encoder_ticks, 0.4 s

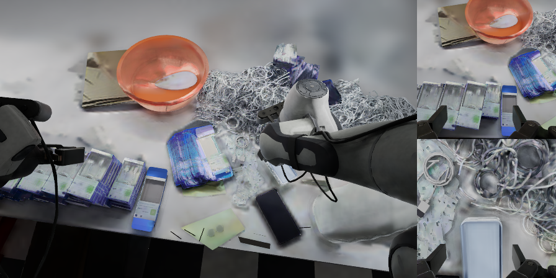R joints 12 23 3 -122 -3 144 -16, 550 -153 64, -1 -1 -100, 55 -84 0, 88. L joints 4 -65 6 -163 1 126 7, 351 360 390, 49 -2 -87, 0 -100 2, 88. Camera 152 30 898, 46 6 -89, 12 -99 0
2180,2311,2087,661,2012,3681,1869,88,2095,1310,2121,198,2062,3487,2131,88

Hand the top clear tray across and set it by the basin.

2181,2317,2084,663,2016,3690,1866,87,2095,1310,2121,198,2062,3487,2131,88
